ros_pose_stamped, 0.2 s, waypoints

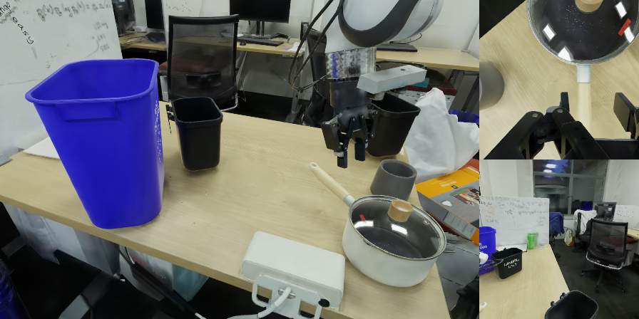R 486 1 160, -28 3 -96, 17 98 -2, 50. Camera 259 506 465, 64 -55 -53, -64 -77 2
pose: {position: {x: 0.4862, y: 0.0007, z: 0.1600}, orientation: {x: -0.087, y: -0.986, z: -0.003, w: 0.141}}
gripper: {position: 0.0505}

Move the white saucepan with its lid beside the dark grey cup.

pose: {position: {x: 0.4841, y: 0.0042, z: 0.1562}, orientation: {x: -0.086, y: -0.986, z: -0.011, w: 0.144}}
gripper: {position: 0.0502}
